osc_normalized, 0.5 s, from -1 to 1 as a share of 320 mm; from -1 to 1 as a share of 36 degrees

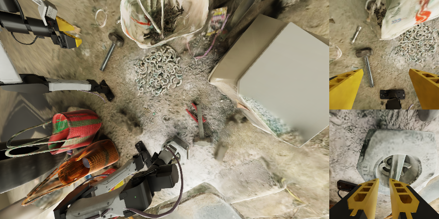R 203 -377 94, -1 -1 -100, 40 -92 0, 20. L 274 356 304, 49 1 -87, -1 -100 -1, 94. Camera 502 -281 573, -30 22 -93, 73 -58 -37

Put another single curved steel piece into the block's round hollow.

[-0.002, 0.073, 0.140, 0.009, -0.009, 0.129, 0.54, 0.000, 0.000, 0.000, 0.000, 0.000, 0.000, -1.00]
